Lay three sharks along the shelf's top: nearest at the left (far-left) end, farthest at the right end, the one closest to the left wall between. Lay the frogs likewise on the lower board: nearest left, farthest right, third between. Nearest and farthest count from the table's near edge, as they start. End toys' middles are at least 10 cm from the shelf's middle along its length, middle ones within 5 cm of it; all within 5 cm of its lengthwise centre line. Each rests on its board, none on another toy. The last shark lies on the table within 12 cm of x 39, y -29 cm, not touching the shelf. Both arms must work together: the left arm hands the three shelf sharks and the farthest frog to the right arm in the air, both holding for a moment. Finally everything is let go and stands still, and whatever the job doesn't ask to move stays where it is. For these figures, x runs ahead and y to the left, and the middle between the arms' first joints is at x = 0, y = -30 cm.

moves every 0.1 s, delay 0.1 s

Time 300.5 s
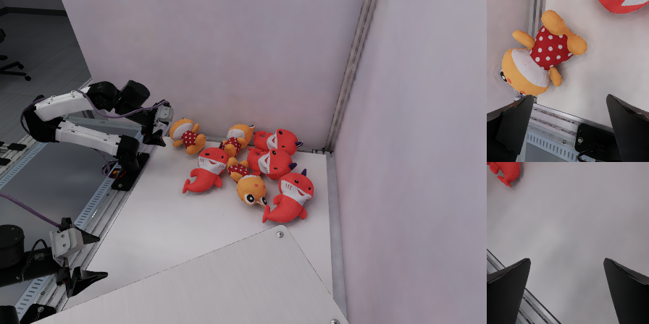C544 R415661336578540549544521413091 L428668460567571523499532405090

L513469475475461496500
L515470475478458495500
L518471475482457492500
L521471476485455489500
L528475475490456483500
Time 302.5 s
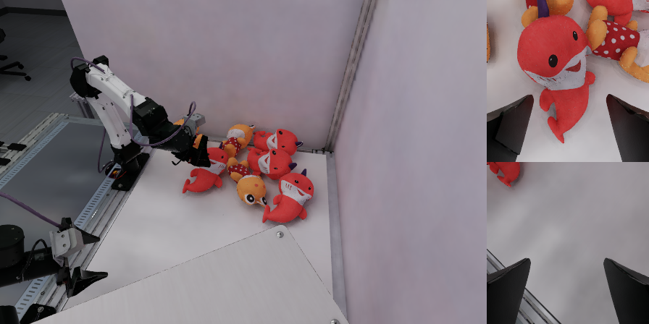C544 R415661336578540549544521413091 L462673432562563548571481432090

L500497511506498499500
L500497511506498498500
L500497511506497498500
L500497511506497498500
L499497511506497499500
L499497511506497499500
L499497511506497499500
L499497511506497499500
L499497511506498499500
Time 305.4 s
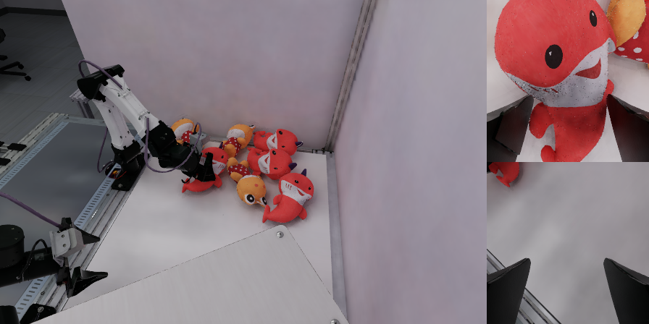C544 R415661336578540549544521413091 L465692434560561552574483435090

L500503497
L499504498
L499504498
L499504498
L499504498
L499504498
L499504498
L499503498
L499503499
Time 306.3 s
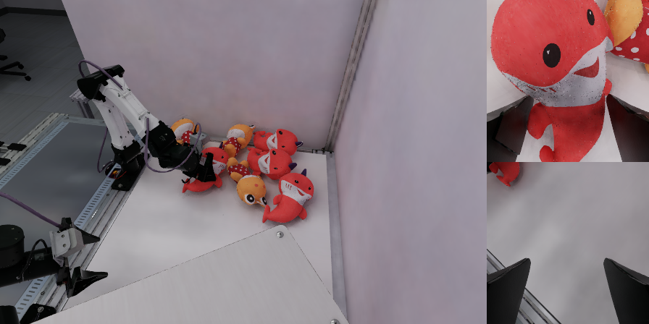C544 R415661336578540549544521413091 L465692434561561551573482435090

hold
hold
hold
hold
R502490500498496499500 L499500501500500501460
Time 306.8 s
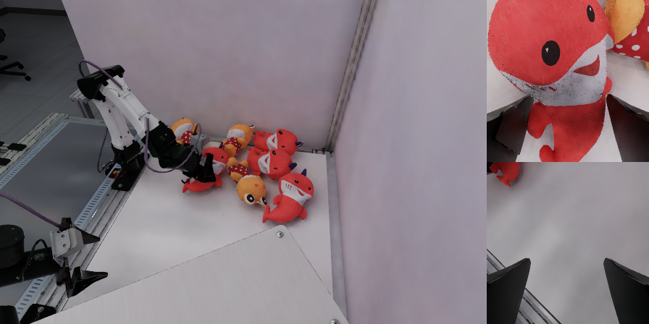C544 R415661336578540549544521413091 L465693434561561550573482434090

R504480500497492499500 L499500500500500501460
R507456501495483495500 L499500500500500501460
R510429502495475491500 L500500500500500500460
R509410503496466485500 L500500500500500500460
R504406505497459483500 L500499500500500500460
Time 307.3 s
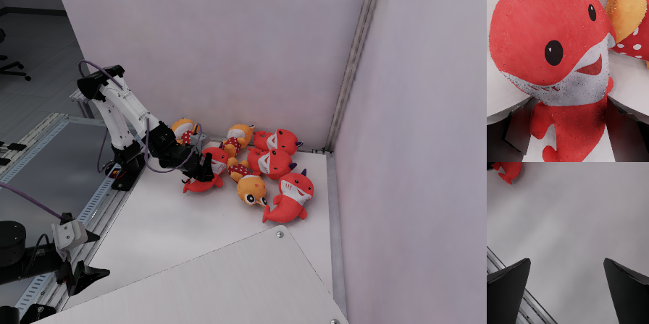C544 R419651333574542553552516416091 L465693434561562550573482434078

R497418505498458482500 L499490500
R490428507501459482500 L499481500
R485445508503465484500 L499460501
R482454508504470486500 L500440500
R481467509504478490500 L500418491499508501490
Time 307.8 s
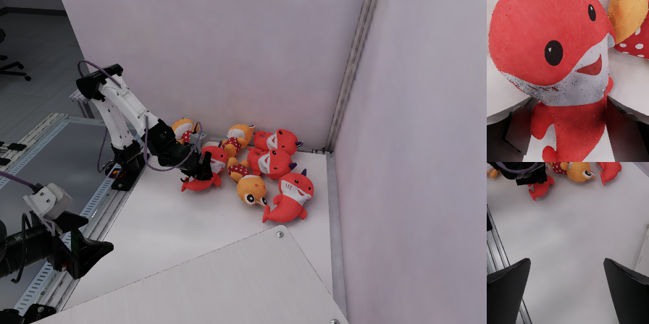C544 R425625331558532575578503438091 L464690434559563550573483434078

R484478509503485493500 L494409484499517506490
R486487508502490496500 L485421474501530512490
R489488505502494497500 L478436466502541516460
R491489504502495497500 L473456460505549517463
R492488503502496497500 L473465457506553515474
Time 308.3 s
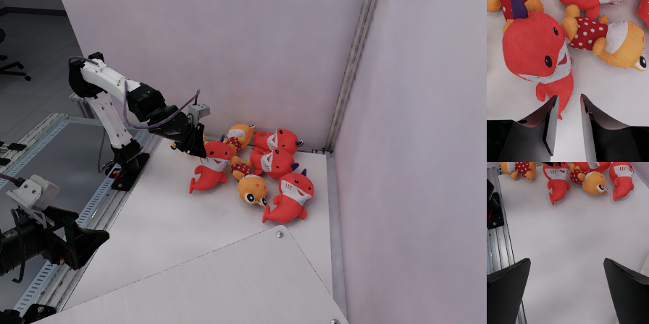C544 R423621332550528582586500448091 L465660425568566532556482419013

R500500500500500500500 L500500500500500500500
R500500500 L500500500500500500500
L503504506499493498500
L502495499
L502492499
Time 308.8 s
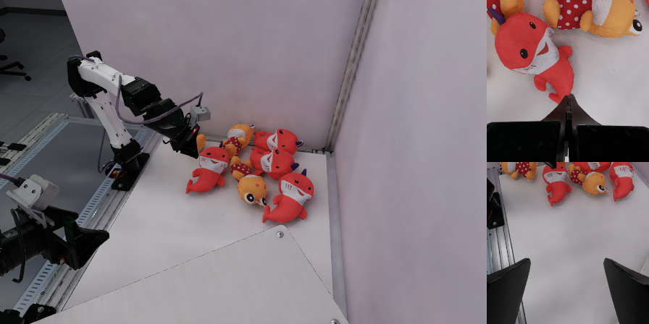C544 R423621332550528582586500449091 L462658421567572521541489409000

L502492498
L501494499499499498500
L501498500500500499500
L500500500
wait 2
L501497499
L502496499
L502496499
L501496499
L501496499
L501496499
L501496499
L501496499
L501496499
L501497499
L501497499
L501497500
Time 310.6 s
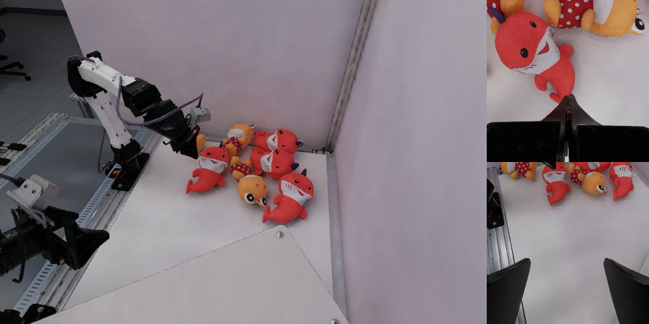C544 R423621332550528582586500448091 L462659421566572521541489409000

L501497500
L500497500
L500497500
L500497500
L500497500
L500497500
L500497500
L500498501
L501498501
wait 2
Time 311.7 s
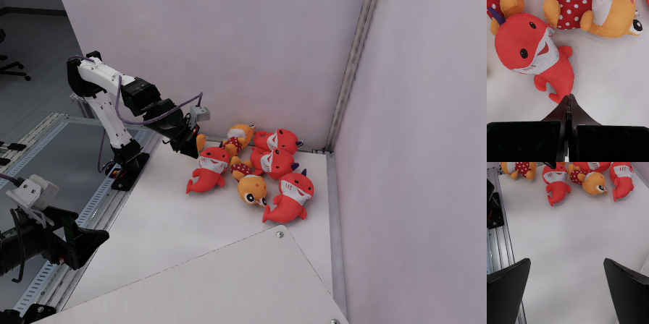C544 R423621332550527582586500448091 L462659421567571521541488409000

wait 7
L497498502500494500540
L494497504499489500540
L488494510499478497540
L484491515499470495540
L487501524503463490540
L491512534506458486535
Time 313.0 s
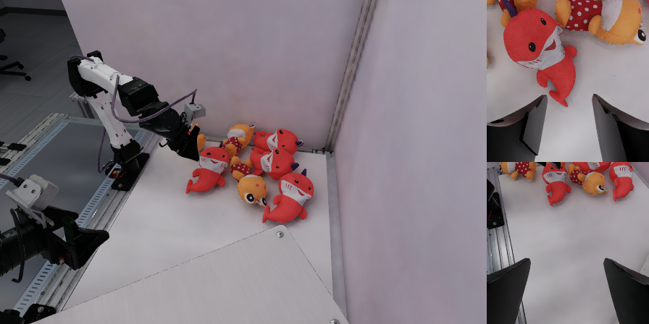C544 R423621332550527582586500448091 L459657423565569531554486417067

L502530536507466488513
L510544535507476491507
L513542527505486495500
L517531518502492495500
L515515507500496495500
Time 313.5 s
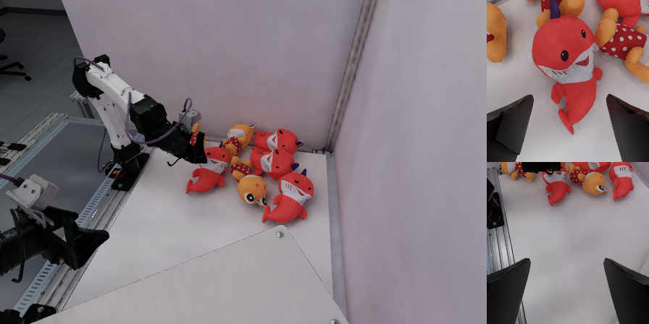C544 R423621332550527582586500448091 L460669433558561555576485437090

L509508504501498497500
L504504503
L501504505503499501500
L499505506503499502500
L498505507504499503500
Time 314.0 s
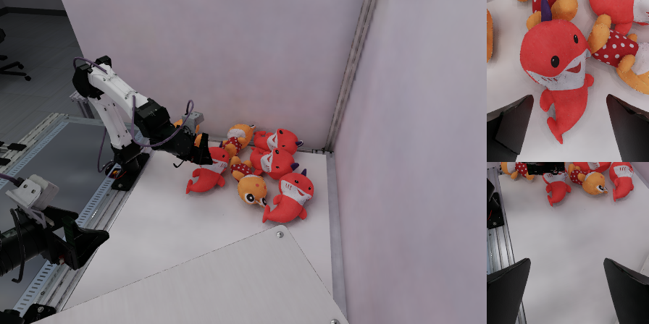C544 R423621332550527582586500448091 L463671432560559554576479438090

L497506507504499503500
L497506507504499503500
L497506507504499503500
L496506507504499503500
L496506508504499503500
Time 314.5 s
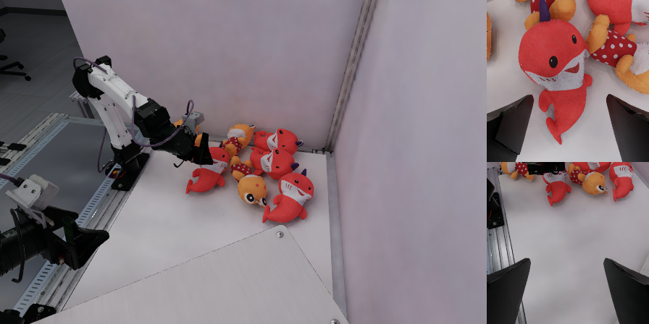C544 R423621332550527582586500448091 L464671432561559553576478438090

L496506508504499503500
L496506507504499503500
L496505507504498503500
L496505507504498503500
L496505507504498503500
L496505507504498503500
L496505507504499503500
L496504507503499503500
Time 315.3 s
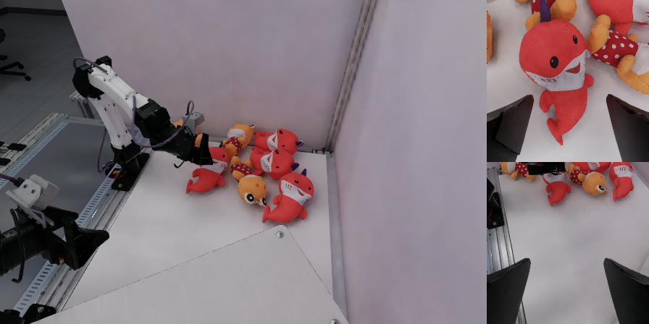C544 R423621332550527582586500448091 L464671433560559554576479438090

L496503506502499502500
L496503506502499502500
L496503506502499502500
L496503506502499502500
L496503506502499502500
L496503506502499502500
L497503505502499502500
L497502504
L498501503
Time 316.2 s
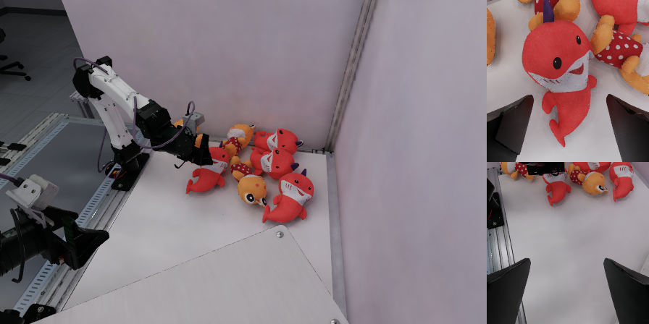C544 R423621332550527582586500448091 L463672433559559555576481438090

L498501502
L499501502
L501511504500499502500
L504521506499499503500
L507537504498499502500
L511547498497500502500
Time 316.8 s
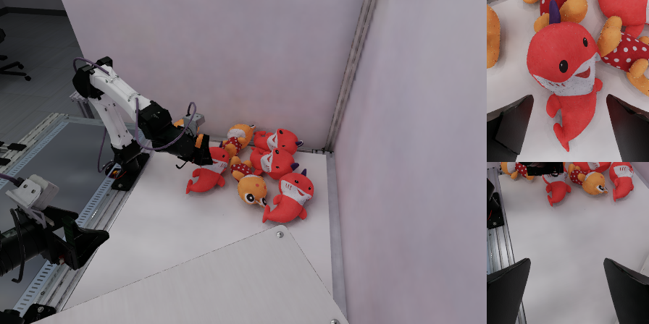C544 R423621332550527582586500448091 L463675436557559557578483440090

L512546490496501500500
L514538486495502499500
L514527486494502497500
L510524488495502499500
L506517490496502500500
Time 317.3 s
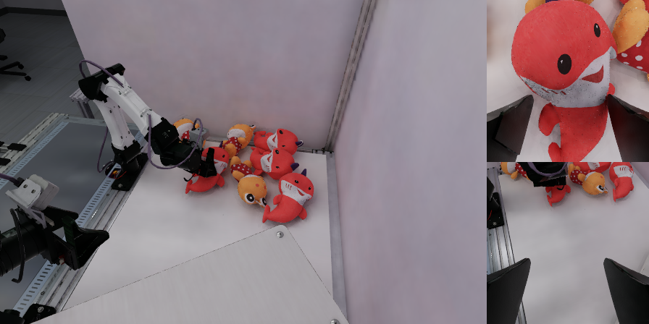C544 R423621332550527582586500448091 L465689437556559558579484440090

L504512491496502500500
L503507493496502501500
L502505493496502501500
L502505493497502501500
L501505493496502501500
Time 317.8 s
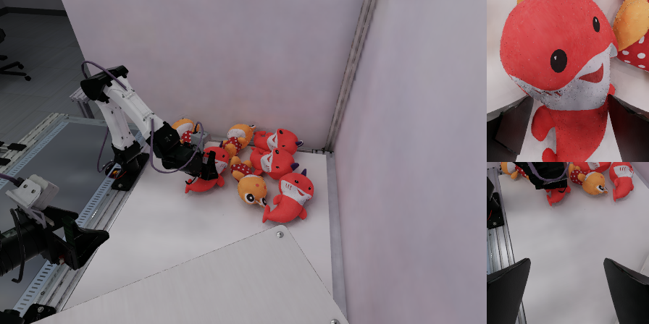C544 R423621332550527582586500448091 L466692436557559558578483440090

L501505493496502501500
L501505493497502502500
L501504493497502502500
L501504493497502502500
L501504493497502502500
L501504493497502502500
L501504493497502501500
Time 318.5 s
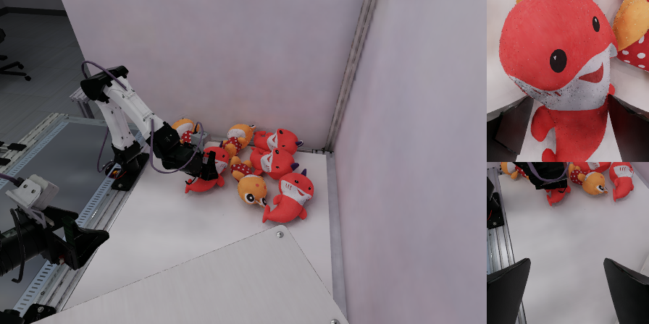C544 R423621332550527582586500448091 L466692436557559558578483440090

L501504494497501501500
L502503495497501501500
L501502495
L502502496
L502501496
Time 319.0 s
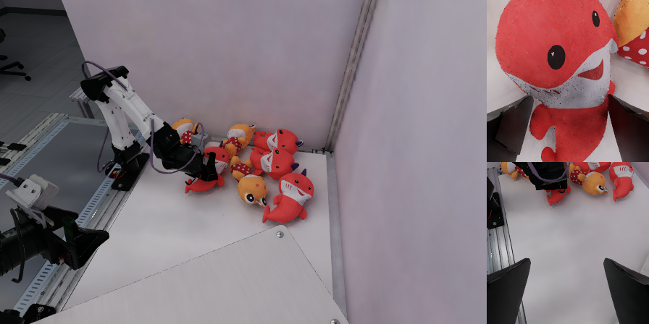C544 R423621332550527582586500448091 L466693435557560556578483440090

L502501496
L502500497
L502501497
L502500497
L502500497
L502500497
L502500497
L502500497499500500460
L502500497499500500460
L502500498499500499460
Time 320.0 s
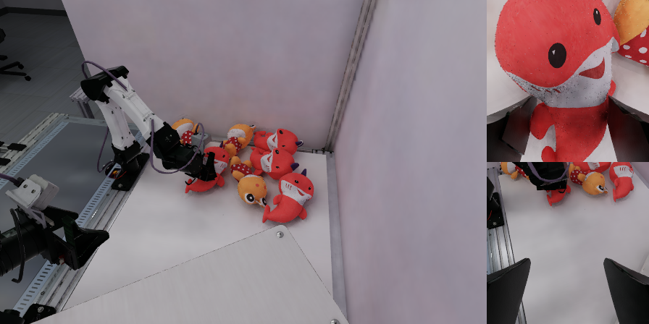C544 R423621332550527582586500448091 L466693435556561556578483440081

L502500498499500499460
L502499498499500499460
L502499498499500500460
L501499498
L501499498
L501499498
L501499498
L501499498
L501499498
L501499498
L501499498
L501499498
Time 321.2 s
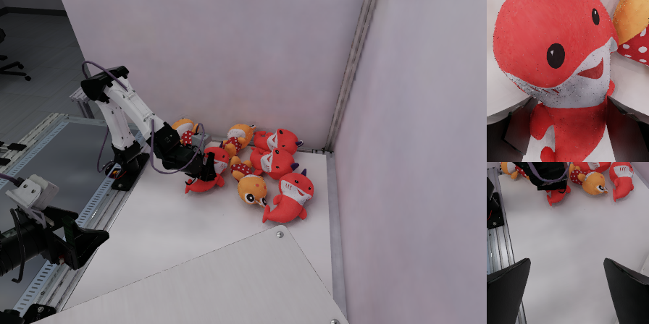C544 R423621332550527582586500448091 L466693435556561555578483440079

hold
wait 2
R496499503503501502500 L501490500
R491497506506502504500 L501480500
R488496507509502505500 L500458500
R487498508510502506500 L499439501
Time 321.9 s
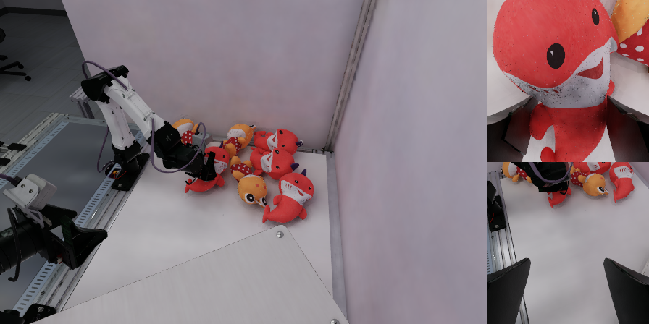C544 R422619333550526582585502447091 L466691434555562555578484439078

R492502506507502506500 L494421493499509502490
R498505505505501505500 L487414486499519508490
R501506503502501504500 L478428476500533515490
R503508502501501504500 L472443469503543520490
R502507501 L469463465505551521490
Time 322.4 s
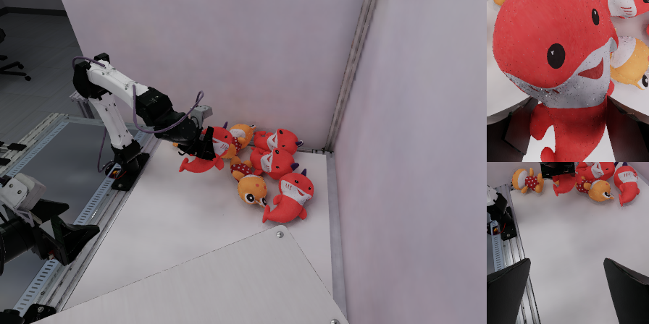C544 R419617334551521583584508447091 L468661427563566541567480429078

R503507501 L470472462507554520490
R503507500 L473475461506557515490
R503507500 L476473459505558510490
R503507500 L478473459504559504490
R503507500 L479471458503559500490
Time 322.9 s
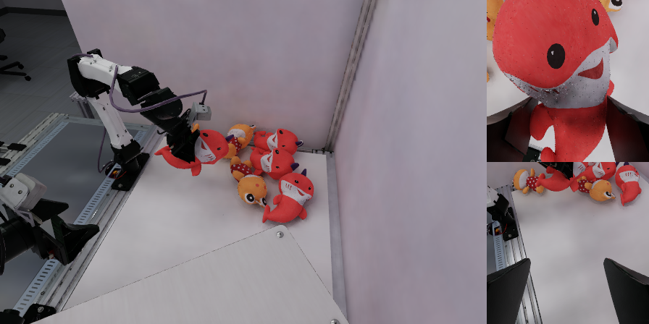C544 R419617335551521584584509447091 L459650414562579505517493402078

R503507500 L480471457502560496490
R503507500 L481470457501560493490
R503506500 L481470457500560489490
R503505500 L481469456499560486490
R502503499 L482468456497559483490
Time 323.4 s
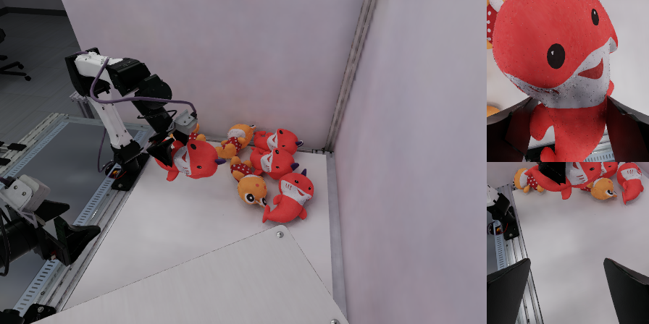C544 R419619335550522584584511447091 L452644400551580469452497412078

R502501499 L483466455495559480490
L483466454493558477490
L483465453491558475490
L483465452488557473490
L482464452486557471490
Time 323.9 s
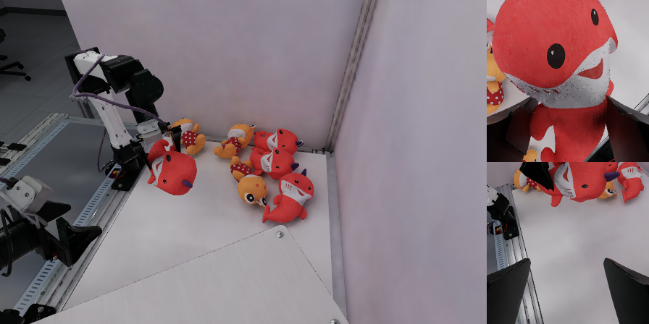C544 R419619335550522584584511447091 L445638387532574441409506459078

L482467452484555469490
L480470452483555468490
L481482455482550469490
L481495460483545472490
L485510470486532480490
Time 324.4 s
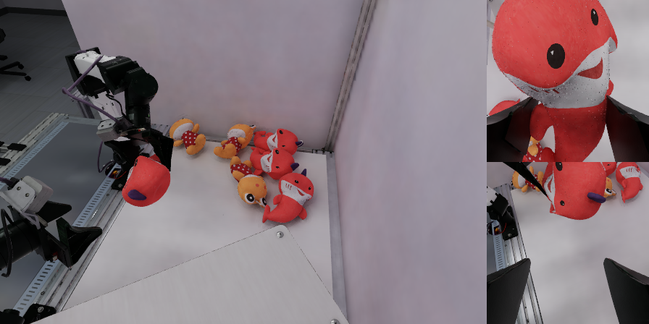C544 R419619335551523583584511446091 L439633374509561421406531513078

L490512479488521485490
L494500485488513489490
L496490488489509491490
L497483489489507492490
L496485491491506494490
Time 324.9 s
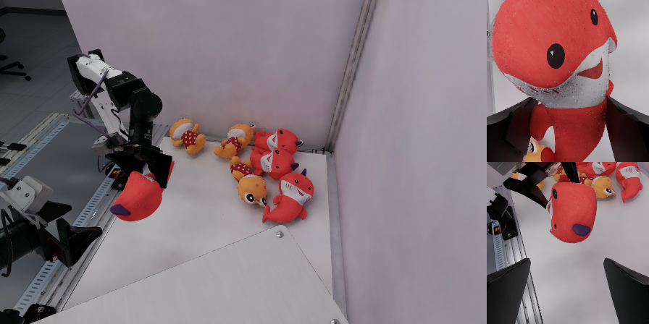C544 R419619335551523583584511446091 L437640370500557418413540528078

L495487493492506495490
L494489493493506496490
L494489493493506496490
L494490493493505496490
L494490494493505497490
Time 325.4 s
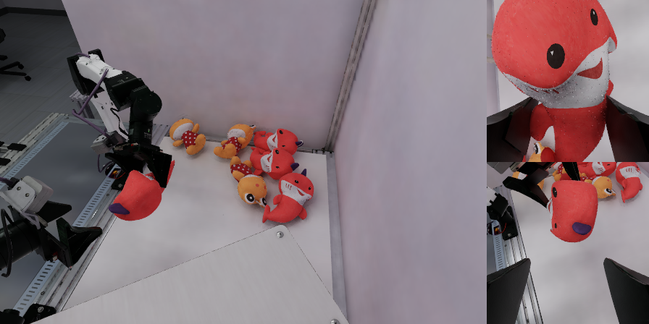C544 R419619335551523583584511446091 L437639369500556417414542529078

L494490494493505497490
L494490494493505497490
L494490494493505497490
L494490494493505497490
L494490494493505497490
L494490494493505497490
L495491495494504497490
L497493496496503497490
L499497497498502498490
L499500498
